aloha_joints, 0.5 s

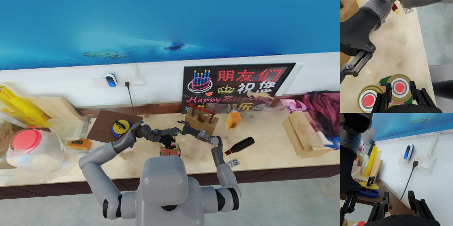R joints 12 24 -13 -81 33 -32 58, 457 -74 282, 31 88 37, 81 -45 37, 36. L joints -68 40 69 -109 -47 52 -42, 359 -43 219, 0 -68 -73, -100 0 1, 35. Camera -85 -13 1249, 55 -1 -83, -5 -100 -2
[-1.190, 0.697, 1.212, -1.910, -0.821, 0.912, -0.735, 0.49, 0.204, 0.422, -0.227, -1.418, 0.568, -0.563, 1.008, 0.50]

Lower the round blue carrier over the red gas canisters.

[-1.285, 0.847, 1.183, -1.817, -0.819, 0.903, -0.874, 0.50, 0.204, 0.450, -0.236, -1.485, 0.516, -0.471, 0.965, 0.49]
